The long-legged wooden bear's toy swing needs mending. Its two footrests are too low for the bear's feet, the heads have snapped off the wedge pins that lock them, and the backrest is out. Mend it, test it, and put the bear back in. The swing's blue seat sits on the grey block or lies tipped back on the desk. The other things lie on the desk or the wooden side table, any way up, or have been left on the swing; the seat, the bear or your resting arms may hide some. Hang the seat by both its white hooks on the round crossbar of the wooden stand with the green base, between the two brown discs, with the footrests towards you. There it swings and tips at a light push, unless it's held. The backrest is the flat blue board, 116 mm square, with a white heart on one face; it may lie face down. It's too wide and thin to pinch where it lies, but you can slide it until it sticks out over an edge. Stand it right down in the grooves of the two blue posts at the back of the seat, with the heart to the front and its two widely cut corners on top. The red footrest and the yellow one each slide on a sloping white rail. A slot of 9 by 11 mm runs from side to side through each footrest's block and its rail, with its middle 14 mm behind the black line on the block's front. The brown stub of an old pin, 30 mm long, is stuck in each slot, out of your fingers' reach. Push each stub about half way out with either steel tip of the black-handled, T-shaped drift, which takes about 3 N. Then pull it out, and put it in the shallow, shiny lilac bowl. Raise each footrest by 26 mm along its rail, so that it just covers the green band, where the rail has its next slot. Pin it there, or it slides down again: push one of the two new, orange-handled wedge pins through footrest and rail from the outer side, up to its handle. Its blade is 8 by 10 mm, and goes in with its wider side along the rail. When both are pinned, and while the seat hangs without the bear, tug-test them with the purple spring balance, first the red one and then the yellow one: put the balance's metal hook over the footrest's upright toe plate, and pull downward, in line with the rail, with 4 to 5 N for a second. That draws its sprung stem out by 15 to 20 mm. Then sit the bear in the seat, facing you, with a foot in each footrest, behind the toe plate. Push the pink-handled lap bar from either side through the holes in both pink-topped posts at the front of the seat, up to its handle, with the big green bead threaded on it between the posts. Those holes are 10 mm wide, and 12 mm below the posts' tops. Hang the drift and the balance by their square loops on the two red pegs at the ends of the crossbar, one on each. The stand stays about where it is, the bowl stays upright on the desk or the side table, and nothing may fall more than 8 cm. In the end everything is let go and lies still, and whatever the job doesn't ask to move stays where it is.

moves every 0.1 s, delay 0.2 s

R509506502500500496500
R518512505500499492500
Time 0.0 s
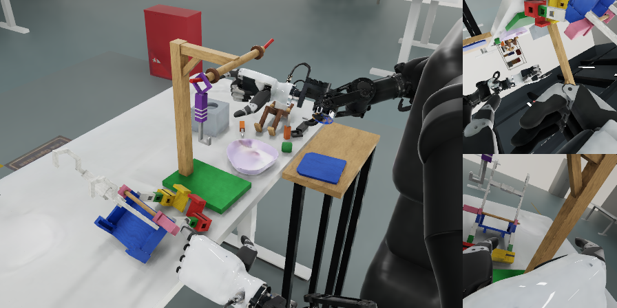C534 R496613481415516449448457573098e616606495 L493631387501506600407464503098e555595299

R532521509501499487492
R541526512501499484493e542495511
R549531514501498481488e547492510
R552533517500499479491
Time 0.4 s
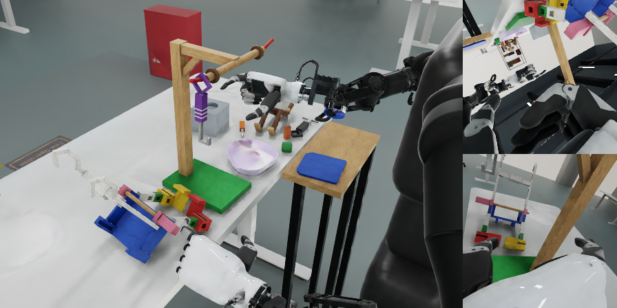C534 R507620483420530448440465572094e625602500 L493631387501506600407464503098e555595299

R553533517501499479488
R553532517502499479492
R554533516502499479489
R554533515501498479493
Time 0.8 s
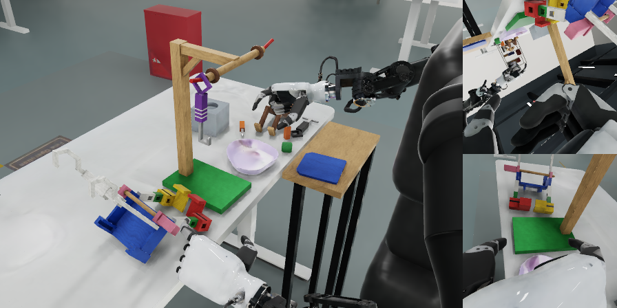C534 R528633489434552447431484570076e641594504 L493631387501506600407464503098e555595299

R554534515501498478489
R553533516502498478492
R553533515501498479494
R553533516501499479500
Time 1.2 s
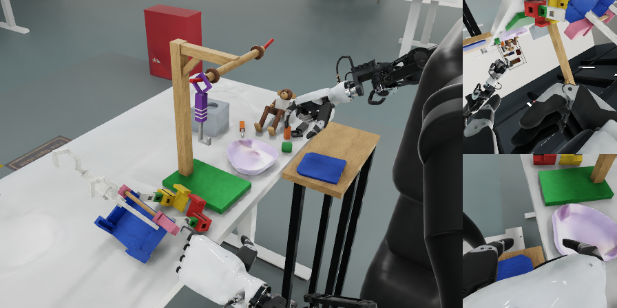C534 R549646495454570446427505568059e650584507 L493631387501506600407464503098e555595299

R549530515501499480500
R544527513501499483500
R532520510501499487500
R524515508501500490500
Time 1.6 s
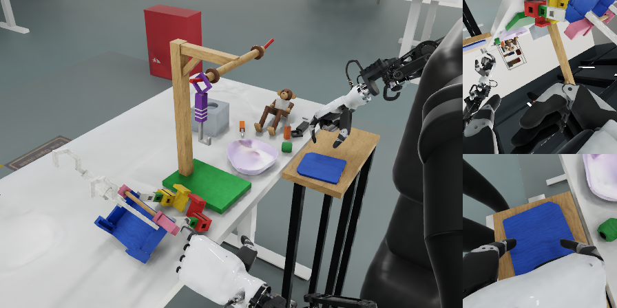C534 R568658500476580445429524566056e654577508 L493631387501506600407464503098e555595299

R511507504501500496500
R504502502
hold
hold
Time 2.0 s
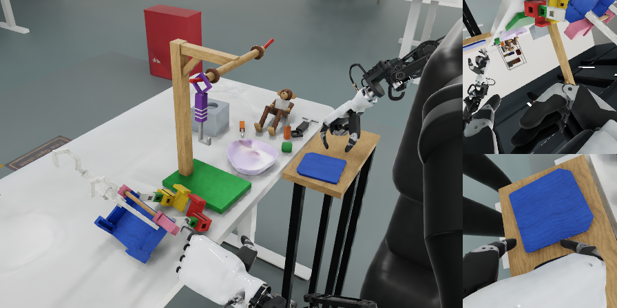C534 R574661502483582446431529566056e655576508 L493631387501506600407464503098e555595299

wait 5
R500505500
R500509501
R500510500
R500508500
R500508499
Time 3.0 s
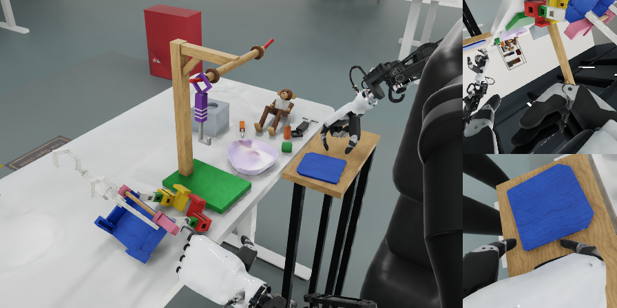C534 R575664503483583446431529566056e654577508 L493631387501506600407464503098e555595299

R500508500
R500506499
R500505500
R500504499
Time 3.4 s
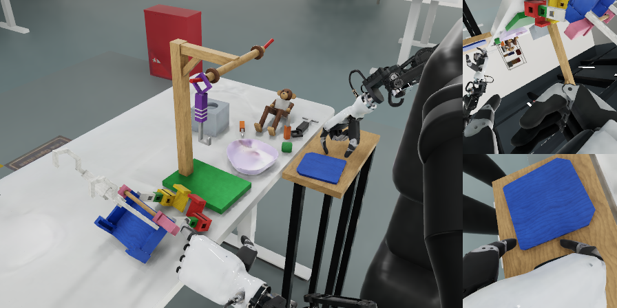C534 R575667503483583446431529566056e654579507 L493631387501506600407464503098e555595299

R500503499
hold
hold
hold
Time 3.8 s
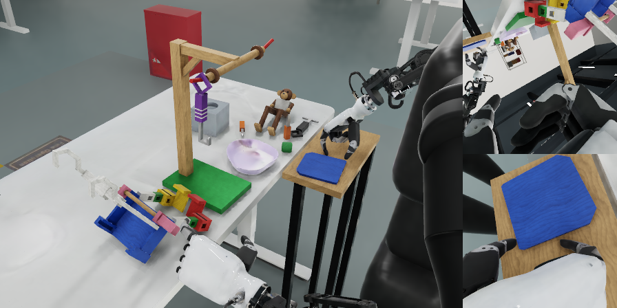C534 R575668502483583446431529566056e654580507 L493631387501506600407464503098e555595299

R497501494
R494500489
R493500484
R492500480
R492500482
R492500482
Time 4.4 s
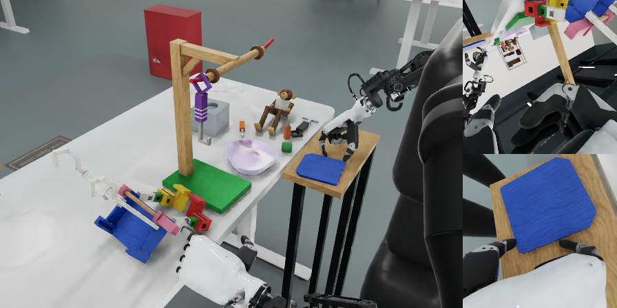C534 R573668499482583447431528567054e653581507 L493631387501506600407464503098e555595299

R493500482
R494500485
R495500487
R497500490
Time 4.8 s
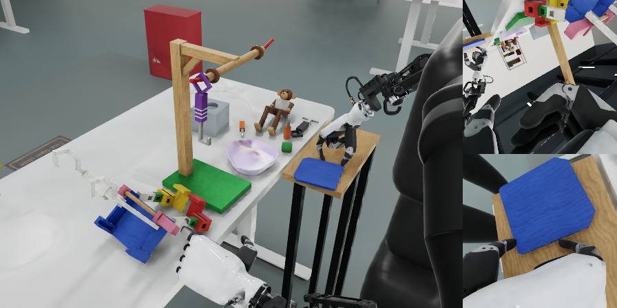C534 R570668494482583447431528567053e652583507 L493631387501506600407464503098e555595299

R497500491
R496500491
R495500489e492500503
R496499488e492499503
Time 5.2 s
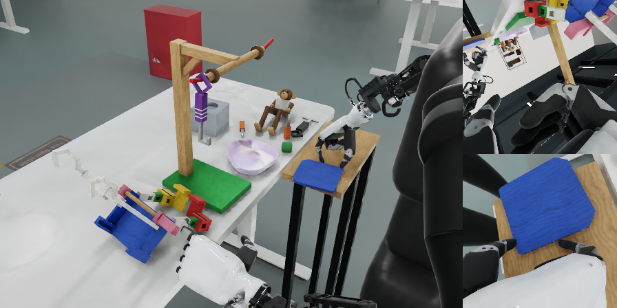C534 R569668492482583447431528567053e651584507 L493631387501506600407464503098e555595299

R500500500500500500500
R500500500
R501501504
R499500500
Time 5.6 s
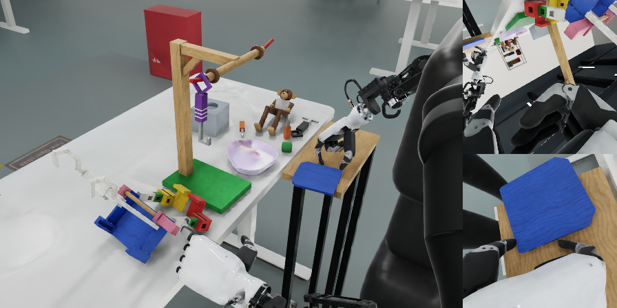C534 R570668491482583447431528567052e650584507 L493631387501506600407464503098e555595299

hold
hold
R500490502 L498500500503499496500
R501480504 L496501501507499491500
R499470511502499502500 L494500502512498485500
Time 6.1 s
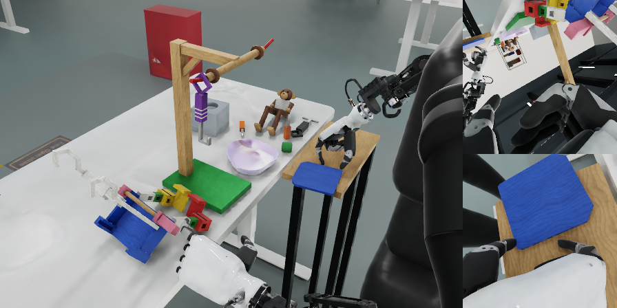C534 R570667491483583447432529567052e650582508 L492631387501504600406466503098e556596300

R497467516503498503500 L492499503515496481500e517515508
R494457523505495505500 L491497505517495478492e518516509
R492448527506493506500 L493499506519494475492
R492448529506494506500 L491495507518495476491
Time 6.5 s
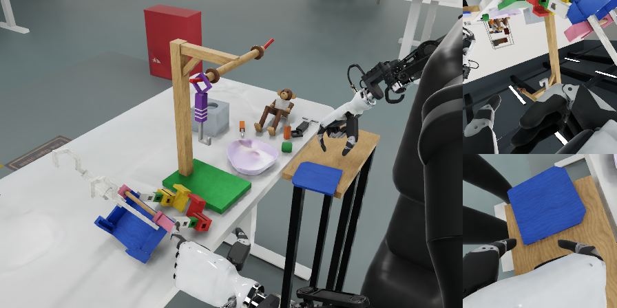C534 R570654496482584448428525565052e653573509 L489631387495485599401492493098e559599302

R493452526506494506500 L490493508518495476495
R495464520505495505500 L489490510518494477493
R496474515503497503500 L488489511518493476495
R498487508 L487487513518493476492
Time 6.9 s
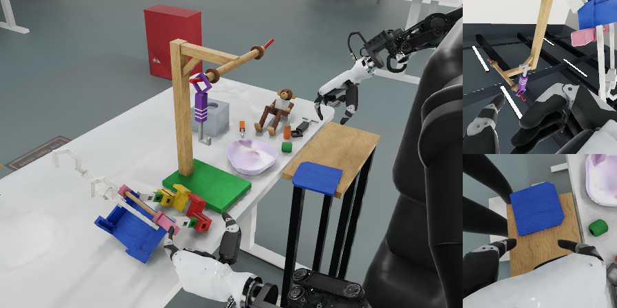C534 R567637505480586452421515559052e656562509 L484630390477465591406531487085e561603304

R498493504 L486486514518494477495
R499497501 L485485515518493477493
R498497501 L483485515517493476500
R498498501 L483484517517493476493
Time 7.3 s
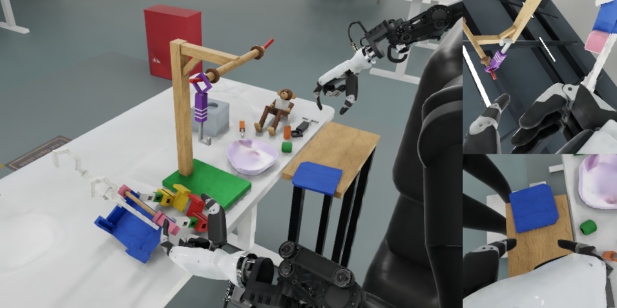C534 R567634507480586453421514559052e657560509 L478626394453457577425565490073e560608309

R498498501 L481484518517492477500
L480485519517492477493
L479489515515490476500
L488488513510495487500
